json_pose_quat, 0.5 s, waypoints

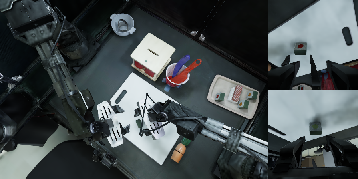R -112 -17 66, -32 19 -93, -50 -87 -1, 58. L -134 40 120, 34 -18 -92, 49 87 1, 51. Camera -126 -11 703, 18 15 -97, 59 -80 -2
{"right": {"position": [-0.112, -0.017, 0.066], "rotation": [0.052, -0.949, 0.251, 0.185], "gripper": 0.058}, "left": {"position": [-0.134, 0.040, 0.120], "rotation": [0.191, 0.252, 0.948, -0.045], "gripper": 0.051}}

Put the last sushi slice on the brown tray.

{"right": {"position": [-0.115, -0.017, 0.024], "rotation": [0.051, -0.950, 0.248, 0.185]}, "left": {"rotation": [0.192, 0.252, 0.948, -0.045], "gripper": 0.052}}
